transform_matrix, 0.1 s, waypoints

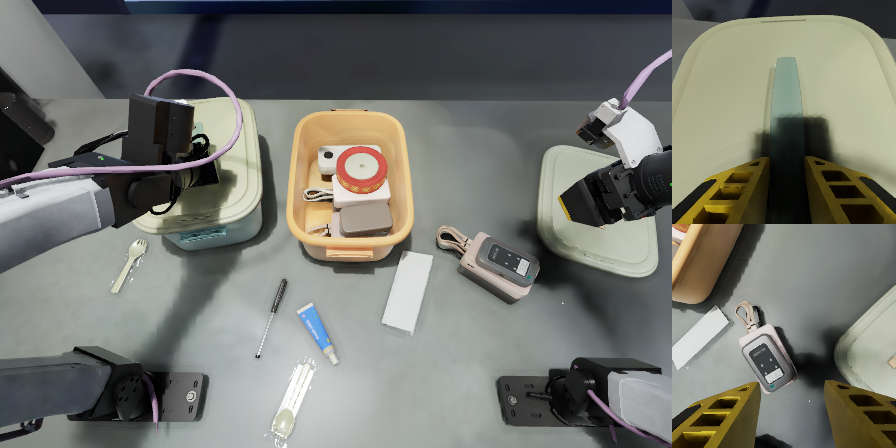R 243 -308 240, 38 19 -91, 47 -88 1, 43. L 375 284 153, 74 17 -65, 22 -98 -2, 24. Camera -8 23 608, 49 1 -87, 1 -100 0
right matrix: 0.801 0.467 0.375 0.243 0.426 -0.884 0.191 -0.308 0.421 0.006 -0.907 0.240; gripper: 0.043
left matrix: 0.639 0.215 0.738 0.375 0.128 -0.976 0.174 0.284 0.758 -0.016 -0.652 0.153; gripper: 0.024

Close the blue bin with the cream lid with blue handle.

right matrix: 0.802 0.465 0.376 0.243 0.426 -0.885 0.188 -0.308 0.420 0.010 -0.908 0.240; gripper: 0.044
left matrix: 0.656 0.207 0.726 0.372 0.126 -0.978 0.165 0.284 0.744 -0.017 -0.668 0.149; gripper: 0.044
